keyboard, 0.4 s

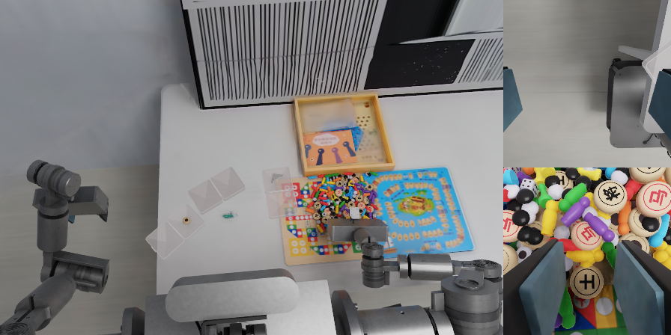R 279 1220 448, 1 82 57, 100 -1 -2, 30. L -465 1065 408, 0 100 3, 100 0 4, 82. Camera 1255, -2 89 46, 100 2 0

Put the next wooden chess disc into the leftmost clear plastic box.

R> f10 x2
